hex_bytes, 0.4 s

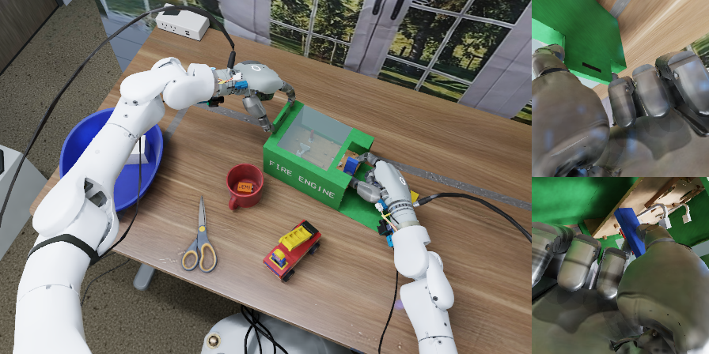R 200 964 514, -64 63 44, -56 2 -83, 8, tips -50 -153 229, -49 -168 230, -23 -142 136, -2 -144 133, 17 -151 126. L 25 879 613, 16 98 -7, 51 -2 86, 68, tips -86 126 221, -89 208 222, -45 148 126, -24 150 123, -4 157 116. Camera 1034, 0 89 46, 100 0 0

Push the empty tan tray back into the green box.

8207F17E58067FA807BF17CF84E8207E47B18208008008008008008008008008007F67FA80380380080FBF7800800800800800800800800800800800800800800800
